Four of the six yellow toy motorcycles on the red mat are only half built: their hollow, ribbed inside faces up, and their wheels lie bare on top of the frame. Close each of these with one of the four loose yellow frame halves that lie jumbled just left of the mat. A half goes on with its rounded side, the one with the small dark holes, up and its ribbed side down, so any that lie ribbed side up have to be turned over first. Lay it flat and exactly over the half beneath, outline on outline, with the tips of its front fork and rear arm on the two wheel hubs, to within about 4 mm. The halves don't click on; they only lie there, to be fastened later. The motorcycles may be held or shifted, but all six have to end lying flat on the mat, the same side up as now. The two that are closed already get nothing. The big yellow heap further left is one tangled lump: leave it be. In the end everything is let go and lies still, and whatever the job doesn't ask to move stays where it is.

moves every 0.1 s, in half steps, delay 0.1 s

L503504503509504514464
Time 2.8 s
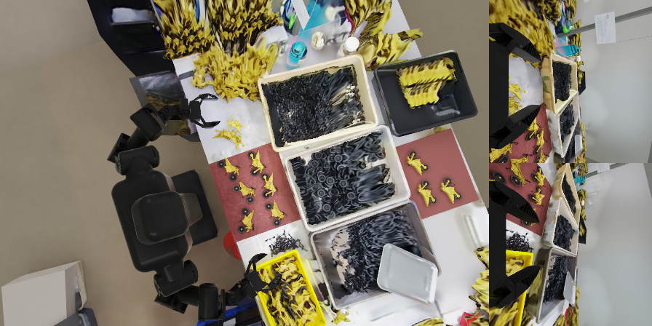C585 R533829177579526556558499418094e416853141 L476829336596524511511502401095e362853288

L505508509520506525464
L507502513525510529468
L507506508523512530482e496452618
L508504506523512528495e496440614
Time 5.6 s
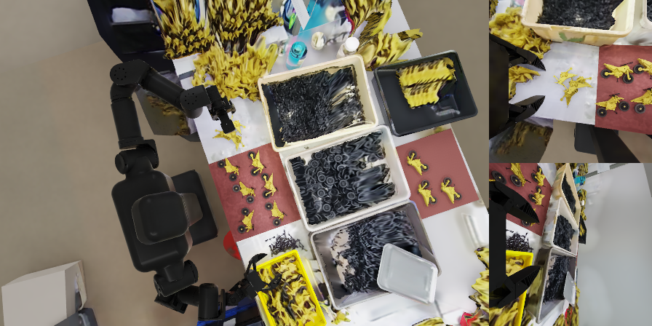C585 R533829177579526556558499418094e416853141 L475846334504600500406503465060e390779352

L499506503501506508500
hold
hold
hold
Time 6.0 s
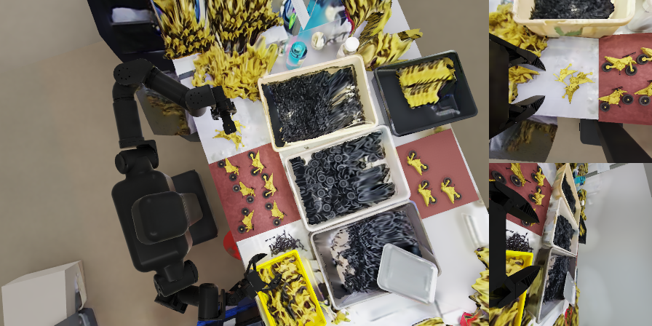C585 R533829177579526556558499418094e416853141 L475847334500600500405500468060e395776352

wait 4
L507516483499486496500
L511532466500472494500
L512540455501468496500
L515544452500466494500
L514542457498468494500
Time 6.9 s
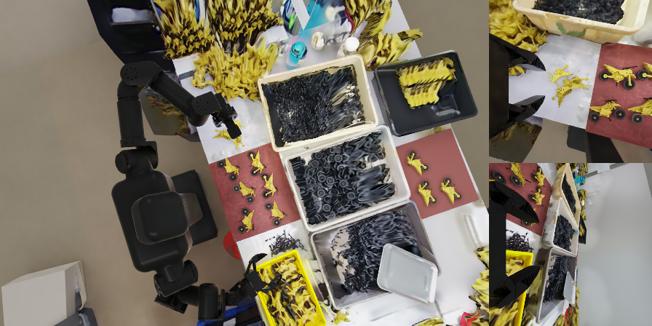C585 R533829177579526556558499418094e416853141 L478855327505600501416505445060e402776351

L512536462499474496500
L511528473499478496500
L509524478499484496500
L507522485499486496500
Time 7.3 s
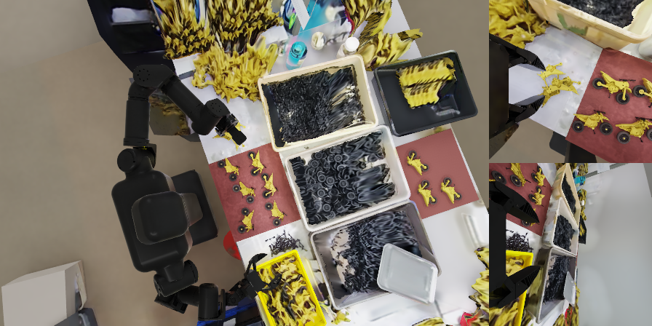C585 R533829177579526556558499418094e416853141 L480862321508600501427506432060e411780351

L505518485497490499500e516498496
L505512490497492499500e513486495
L508506499501492497500
L507508495501494497500
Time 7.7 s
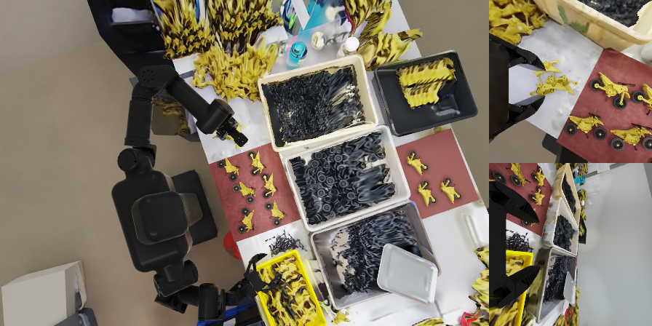C585 R533829177579526556558499418094e416853141 L480865318509600500431506427060e414781350

L504508494499494498500
L502508495499494498500e506484498
L502508495499494498500e508478497
L504502501
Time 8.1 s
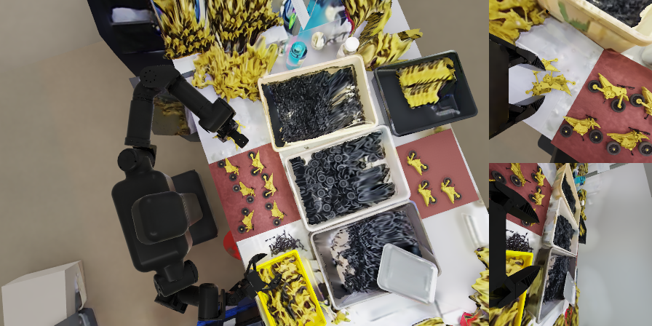C585 R533829177579526556558499418094e416853141 L481867317509600500434506425060e415781350

L503498503
hold
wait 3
L504514501503500497500
L504530501504500494500
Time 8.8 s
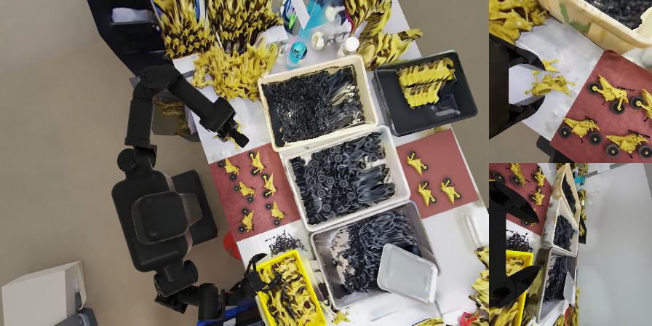C585 R533829177579526556558499418094e416853141 L482867317512599502435509424060e415780350

L499536498
L497530499
L500520500e506486498
L500514500e506482498
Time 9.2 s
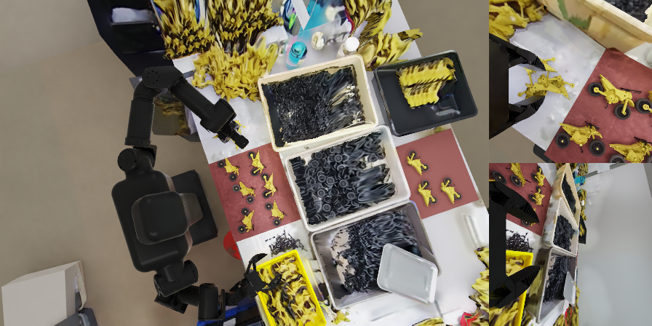C585 R533829177579526556558499418094e416853141 L482874316512599501435509424060e416781350

L502504506
L503502503
L503500501502500499479
L502500499500500500479
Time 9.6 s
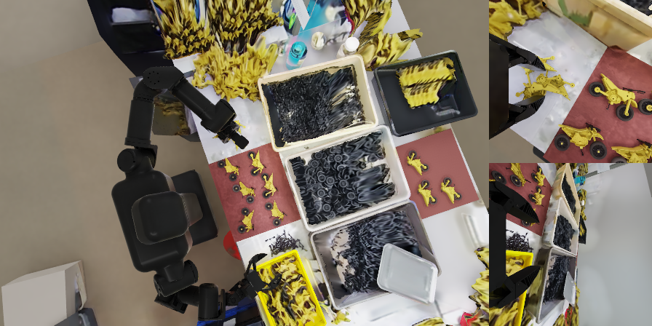C585 R533829177579526556558499418094e416853141 L482874317512599502435510425055e416780349

L500500500500500500483
L500500500500500500489
L500500500500500500489
L500500500500500500489
L500494500
L500488500
L500476500
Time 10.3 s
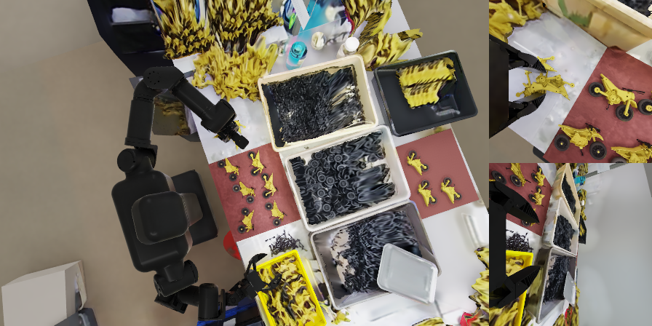C585 R533829177579526556558499418094e416853141 L482873317512599502435510424050e416778349

L500468500e497468497
L502458499e496460495
L503450501
L503468501
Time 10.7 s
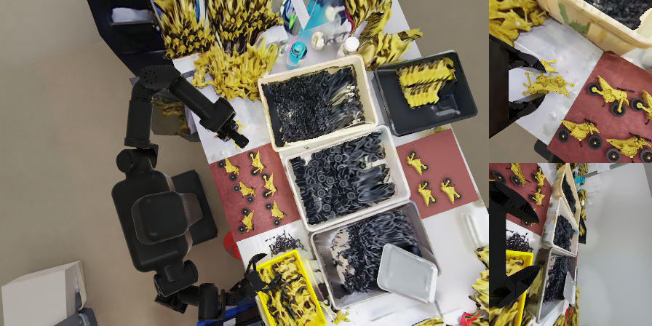C585 R533829177579526556558499418094e416853141 L482866317512599502435509424050e416774349

L503488501
L499500498
hold
hold
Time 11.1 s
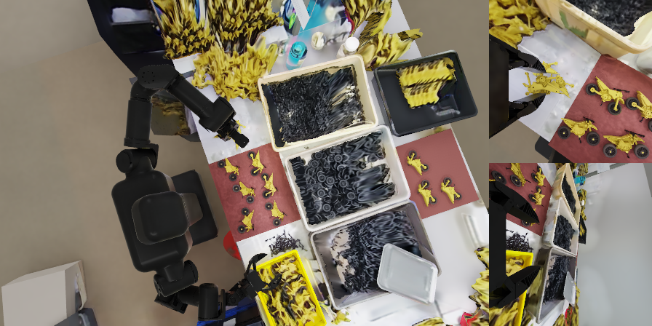C585 R533829177579526556558499418094e416853141 L482864317512599502435510424050e417772348

L505488479503512501490
L510478458505524502490
L516478439504532501490
L516486433505536502490
L510492452503524501490e535458475
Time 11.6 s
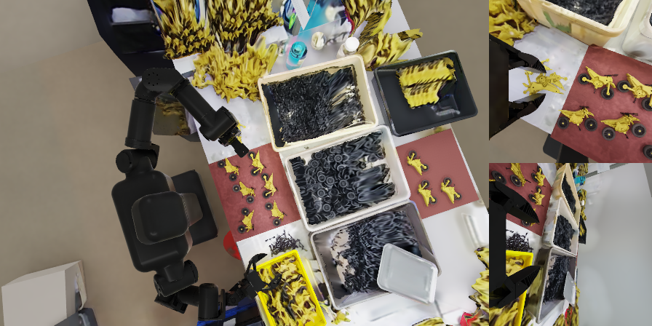C585 R533829177579526556558499418094e416853141 L484861306511599503421510440050e423768345

L510494452503524501490e536456470
L513496448507530502490
L509498454503522503490
L508500452503522503490
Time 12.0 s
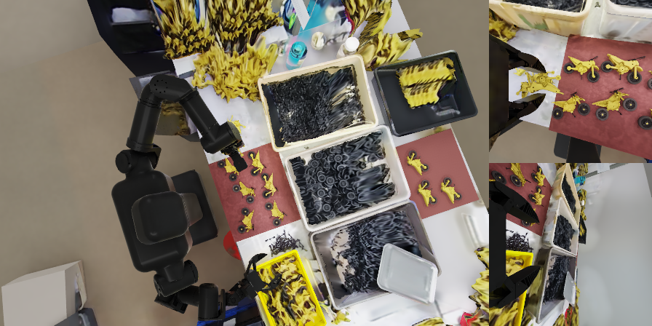C585 R533829177579526556558499418094e416853141 L487860296510599504412510455050e432761338

L514502440503530503490
L510500450503524501490
L508500452503524501490e532478465
L514500438503532503490e543474453
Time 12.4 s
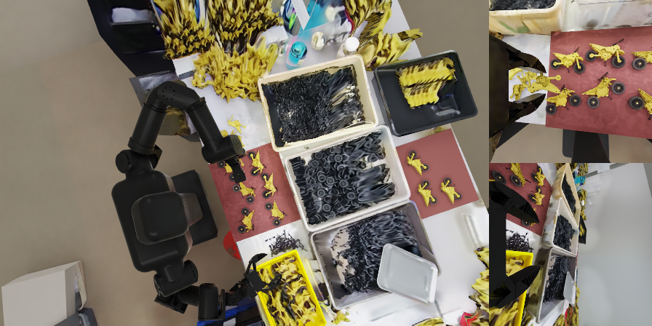C585 R533829177579526556558499418094e416853141 L489861286509599504405510472050e439758332

L509500454503524503490
L503500484505546502490
L502500499508576504490
L489502504509588507490
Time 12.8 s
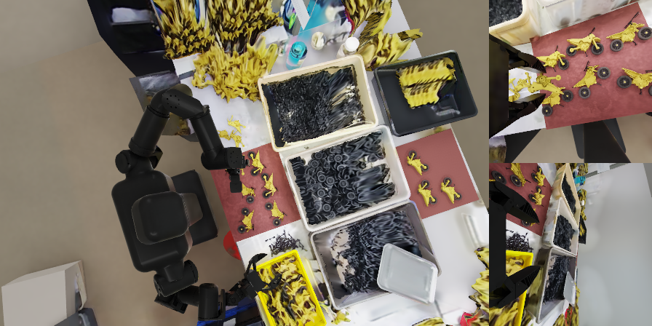C585 R533829177579526556558499418094e416853141 L491860279509599504401509511050e441754328

L491502510508586506490
L493502511508586506490
L495502510508586506490
L499500509510586505490
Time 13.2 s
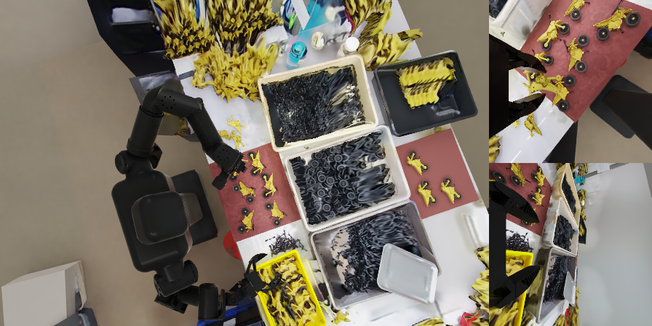C585 R533829177579526556558499418094e416853141 L490860279509600504429503571050e437749328

L500500506510586505490
L502500506508586504490e517512494
L503500503506586504490e523516492
L510500469504562505490
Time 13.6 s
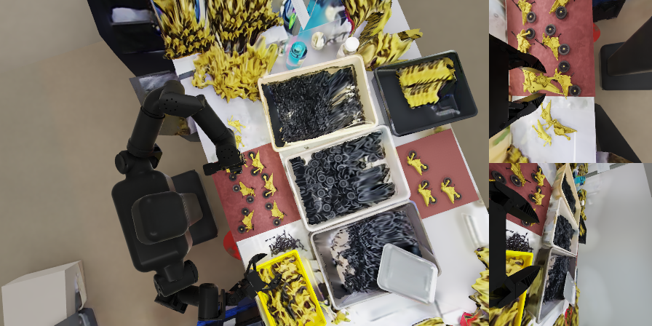C585 R533829177579526556558499418094e416853141 L489861280509600505488496599050e440749325

L519500440506540504490
L512500451503524501490
L512500451501524502490
L514500440501530504490
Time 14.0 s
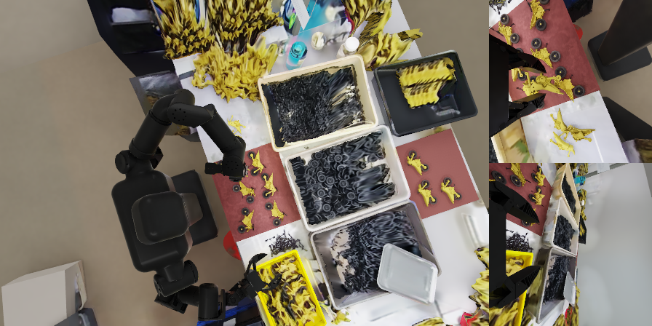C585 R533829177579526556558499418094e416853141 L492861271507600506511494599050e448750318

L511500449501522504490
L512500451503522503490e534524471
L514500438503530503490e542534462
L511500447499522503490
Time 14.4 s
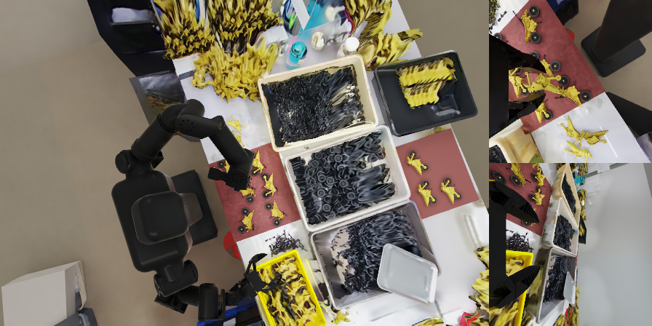C585 R533829177579526556558499418094e416853141 L494860259506600507531492595050e456753309

L511506454501522502490
L514510450501526504490
L511510447501524504490e533546467
L511518471501514502490e525556493
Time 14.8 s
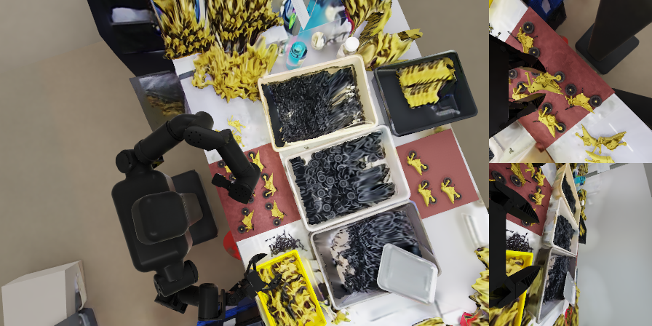C585 R533829177579526556558499418094e416853141 L497862250506600508546490588050e462758302

L503528480497508503490
L502526487
L502520489500504500490
L504516492e510542505
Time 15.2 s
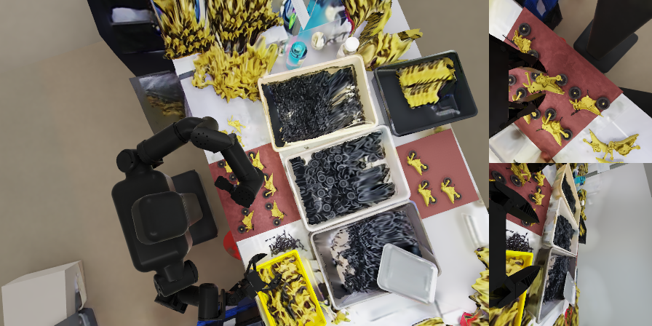C585 R533829177579526556558499418094e416853141 L498867248505600507550491586050e465766301

L502514493501502502490e508546512
L499514492
L502512493498502501490
L502512495
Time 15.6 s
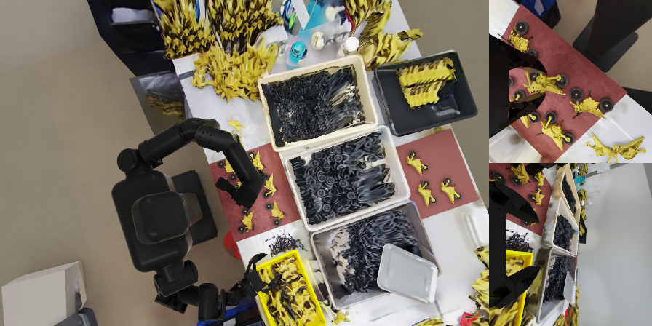C585 R533829177579526556558499418094e416853141 L498869247505600507551491585050e466772301

L500510494498504501490e504532505
L501506496e504528505
L499504496
hold
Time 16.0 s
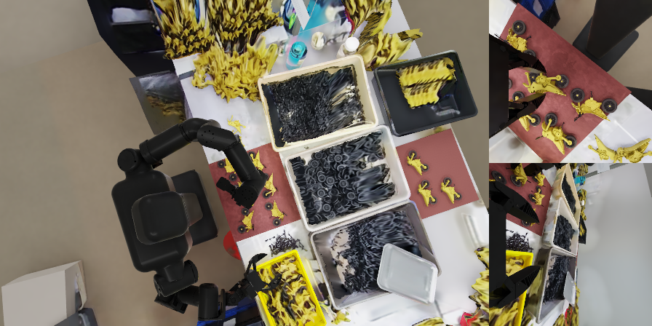C585 R533829177579526556558499418094e416853141 L498871246505600507553492584050e467776302

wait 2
L501506504
L501512510502498499490
L500512511
L499510509e500526511
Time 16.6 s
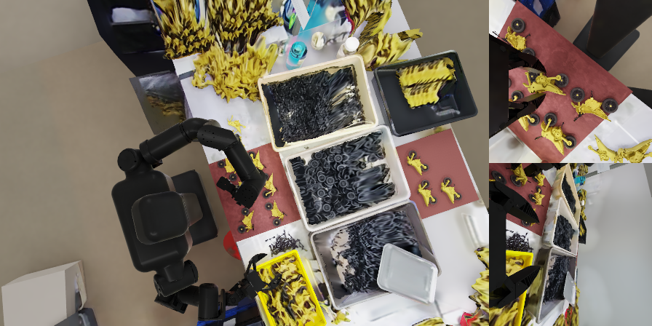C585 R533829177579526556558499418094e416853141 L499872247505600507552491585050e467777302

L500512506e500532511
L501514502
L501508502
L501506502
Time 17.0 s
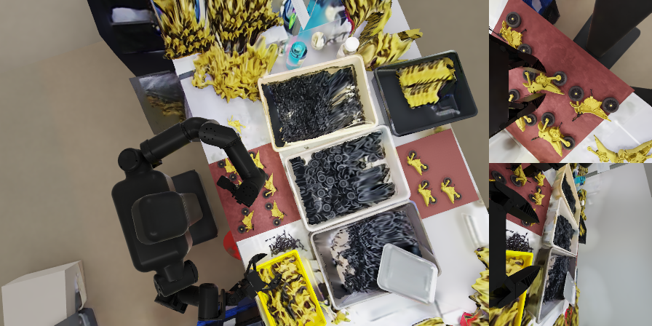C585 R533829177579526556558499418094e416853141 L499874248505600508552491585050e467781304

L500506500
L500504500e499520504
Le499518504
hold
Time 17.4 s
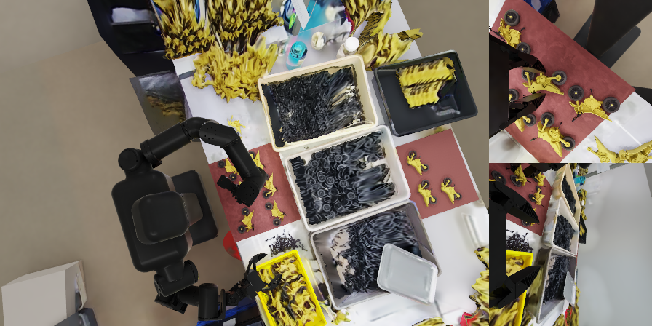C585 R533829177579526556558499418094e416853141 L499875249505600508552491585050e467783304

hold
hold
hold
L500500500500500500514
L500500500500500500509
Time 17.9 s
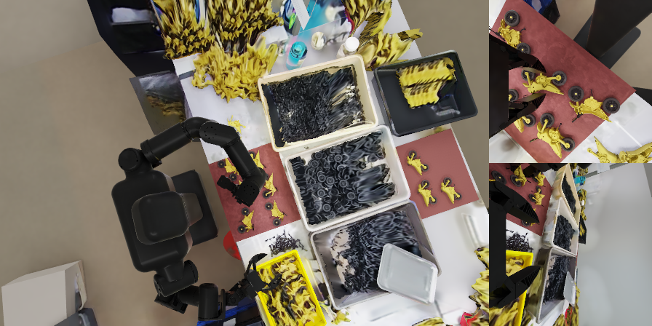C585 R533829177579526556558499418094e416853141 L499875248505600507552491585051e466783304

L500500500500500500506
hold
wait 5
L500494500
L499486498
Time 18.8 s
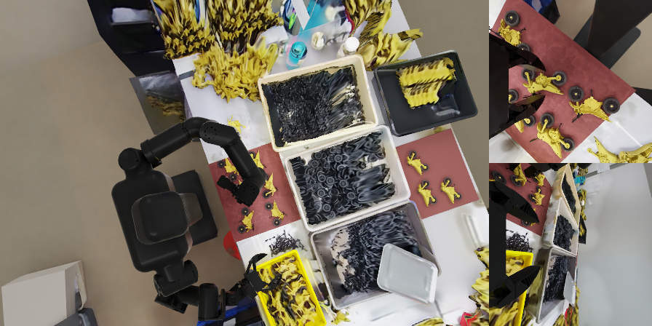C585 R533829177579526556558499418094e416853141 L499875248505600507552491585058e466783305

L499472498
L499464498
L501456497e497486503
L499452498e497484503
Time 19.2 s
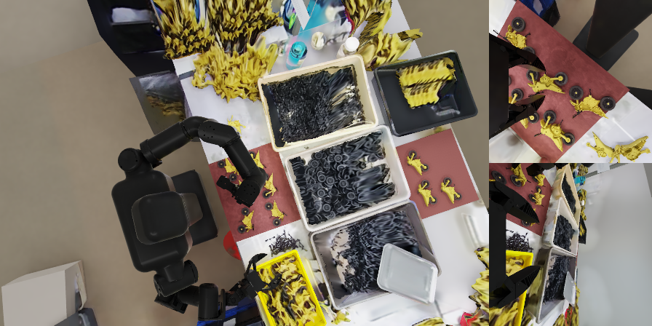C585 R533829177579526556558499418094e416853141 L499868248505600508552491585058e466780305

L497458510
L497464527496502501500
L494478549494502502500
L493488562494502500500
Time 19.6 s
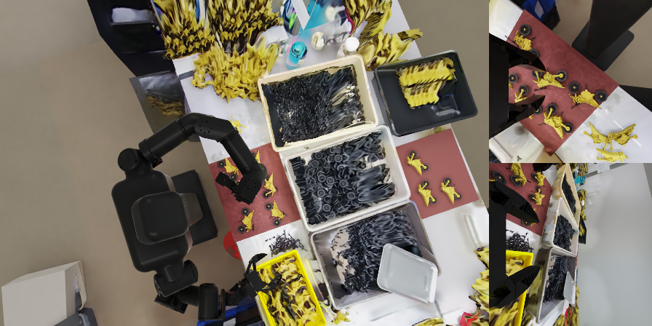C585 R533829177579526556558499418094e416853141 L498861254504600505553493585058e463777310

L492494554494502502500
L489498551494502502500
L489500559494502502500
L489500564494500502500
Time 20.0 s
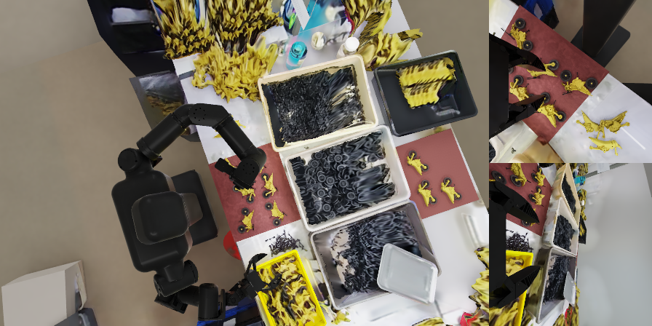C585 R533829177579526556558499418094e416853141 L496861267503600502554497584058e457779320

L490498561492502503500
L487500564492502503500
L490500561494500500500
L490500561492502501500e464500536
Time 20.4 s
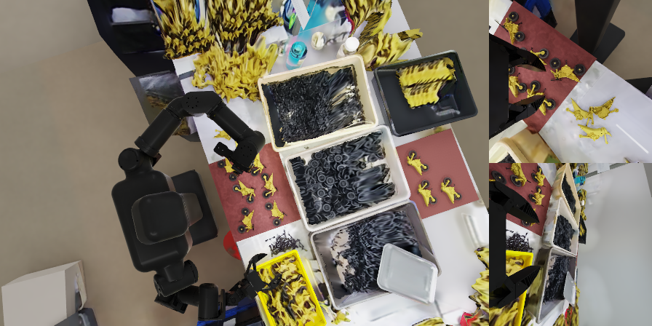C585 R533829177579526556558499418094e416853141 L494861281502600498555500584058e450782329

L488498562492502503500e463498534
L491494565496502501500
L492498560494502500500
L491500563492502501500e458484532
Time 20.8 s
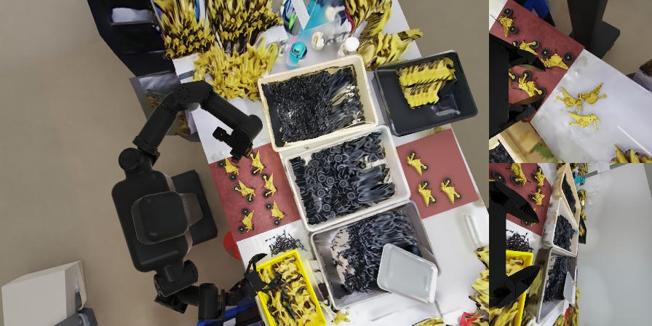C585 R533829177579526556558499418094e416853141 L492861294501600493556505582058e443783336

L490496561494502500500
L491498563496502499500
L489504564494502502500
L487504560494504502500
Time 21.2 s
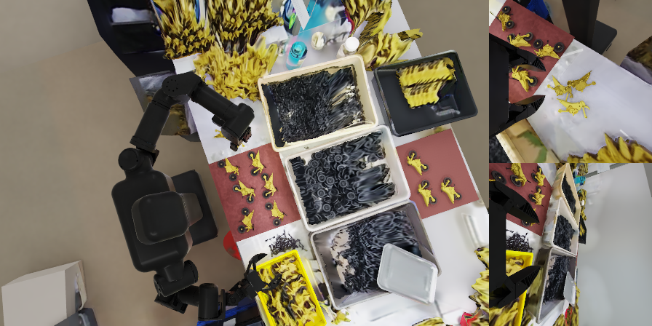C585 R533829177579526556558499418094e416853141 L491861308500599489557509582058e434781342

L487512558494504502500e456466520
L487520560494504502500e459460515
L489518564496502501500
L489512536
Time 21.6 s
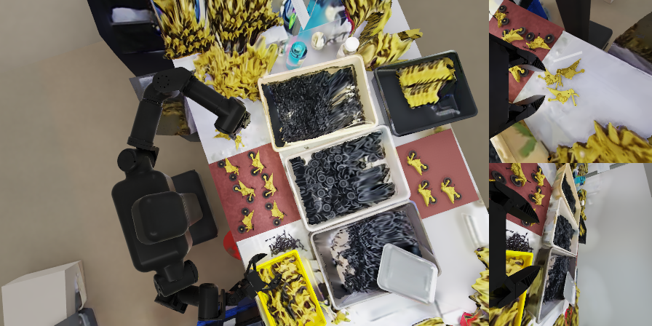C585 R533829177579526556558499418094e416853141 L489864321499599484559513580058e426778346

L492512526
L496514525498502501500
L494514525e492488501
L495512521496500501500e494486500
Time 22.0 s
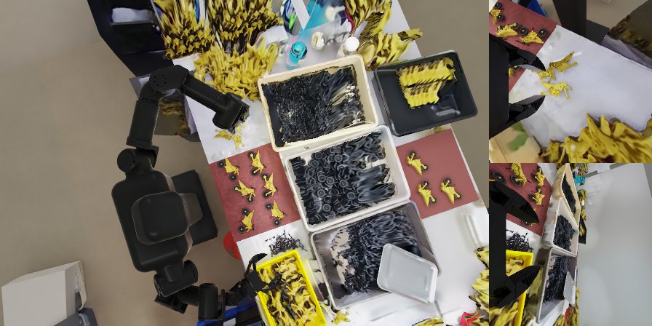C585 R533829177579526556558499418094e416853141 L488867326498599483559515579058e423777347

L497508520
L497506516
L498504511
L499506509
